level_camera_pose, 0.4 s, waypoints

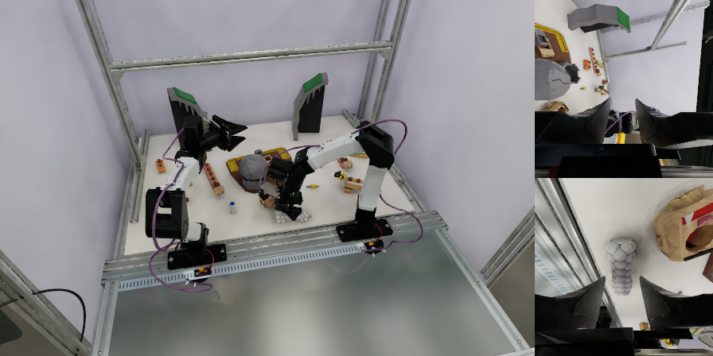R 88 958 828, -24 97 -1, -5 0 100, 65. L -92 683 955, 67 7 74, 19 -98 -8, 47. Camera 999, 0 69 73, 100 0 0
R522740457476597499495500600065 L477671489567507574519402492047

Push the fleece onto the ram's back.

R521745457475597499494500600066
